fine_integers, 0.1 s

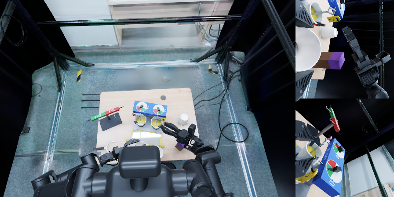R 337 -157 228, 60 74 -31, 57 -67 -48, 34. L 210 -5 198, 31 -92 -25, -95 -32 -1, 88. Camera 9 -38 1379, 42 -1 -91, -5 -100 -1
33740,-15698,22759,-20301,-3693,-11456,3432,20954,-529,19790,16573,-11945,12879,8791

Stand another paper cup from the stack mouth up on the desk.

33485,-15672,19715,-22237,-5194,-12233,3120,19618,71,14739,17885,-13858,10762,7766
